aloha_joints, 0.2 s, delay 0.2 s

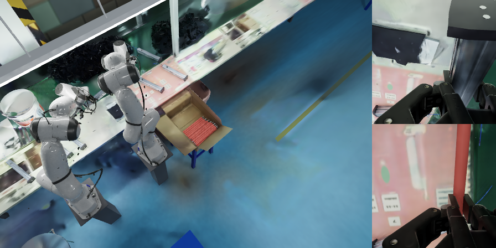R joints 9 16 -31 -124 13 135 63, 517 -472 135, -1 3 -100, 100 -8 -1, 14. L joints 115 -25 -152 -116 -61 147 86, 506 -171 136, 9 -46 -88, 98 19 0, 32. Camera -677 -28 1675, 34 -30 -89, -64 -76 1
[2.008, -0.443, -2.658, -2.018, -1.056, 2.574, 1.504, 0.36, 0.159, 0.277, -0.547, -2.158, 0.230, 2.358, 1.092, 0.16]

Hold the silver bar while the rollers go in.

[2.008, -0.443, -2.658, -2.018, -1.056, 2.574, 1.504, 0.00, 0.165, 0.306, -0.535, -2.156, 0.242, 2.390, 1.129, 0.00]
